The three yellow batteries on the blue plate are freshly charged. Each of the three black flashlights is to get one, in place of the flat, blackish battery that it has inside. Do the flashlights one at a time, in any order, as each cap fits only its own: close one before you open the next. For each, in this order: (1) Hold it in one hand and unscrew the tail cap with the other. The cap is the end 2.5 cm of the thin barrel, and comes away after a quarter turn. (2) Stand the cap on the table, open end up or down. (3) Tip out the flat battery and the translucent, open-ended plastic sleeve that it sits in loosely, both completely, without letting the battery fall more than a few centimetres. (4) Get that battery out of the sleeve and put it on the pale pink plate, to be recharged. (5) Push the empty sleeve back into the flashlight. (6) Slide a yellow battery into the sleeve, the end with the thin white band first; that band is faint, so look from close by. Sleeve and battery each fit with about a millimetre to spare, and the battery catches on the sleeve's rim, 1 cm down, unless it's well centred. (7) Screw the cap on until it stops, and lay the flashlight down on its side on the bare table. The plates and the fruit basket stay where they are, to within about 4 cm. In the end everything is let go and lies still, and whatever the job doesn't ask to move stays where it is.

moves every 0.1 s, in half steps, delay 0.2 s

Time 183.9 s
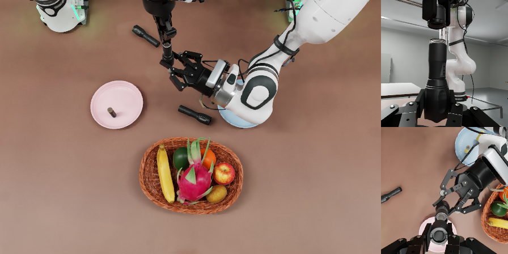C571 R479666372499600502542503409027e383601440 L476695374415472544545500589038e600629401

hold
R476514514500508500490 L506512514506496488490
R454528528500516500490 L514526530512494476490
R448532534500518500490 L516530534514492472490
R438546542498522498490 L520528540514492468490
R434556548498524496490 L522522542512492466490
R430568552500526494490 L524520542512492462490
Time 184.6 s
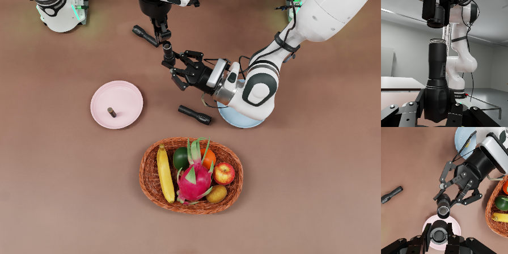C571 R475669373497600502536503407027e381600443 L477699377412475541544492590038e601628402

R442558548502522492490 L520514536510492468490
R442560548502524492490 L520514538510492468490
R440562548502526492490 L520518540510492468490
R436570550502528492490 L520524544512492466490
